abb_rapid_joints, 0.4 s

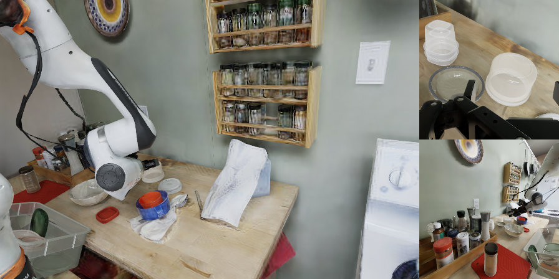R joints 7 5 -8 -156 134 125 6, 493 110 105, 73 57 -39, 65 -75 13, 88. Camera -65 -592 522, 77 52 -37, 53 -84 -9
MoveAbsJ [7.1,5.3,-8.1,-156.5,133.9,124.7,6.1], vmax, fine, tool0;
g_MoveTo 87.6;

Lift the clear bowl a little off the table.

MoveAbsJ [7.9,12.6,-6.4,-154.1,147.8,120.8,8.2], vmax, fine, tool0;
